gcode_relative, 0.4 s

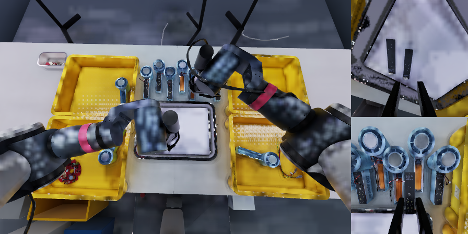R 433 -115 76, 30 1 -96, 1 -100 -1, 19. L 206 35 60, -1 -7 -100, 63 -78 5, 29. Camera 137 -11 622, 28 1 -96, 3 -100 0

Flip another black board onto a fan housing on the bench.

T1 G91 G1 X0.0 Y0.0 Z0.0 A-0.1 B0.0 C0.0 S0.0
T2 G91 G1 X-3.7 Y0.7 Z-5.5 A3.0 B-0.4 C-4.6 S29.1
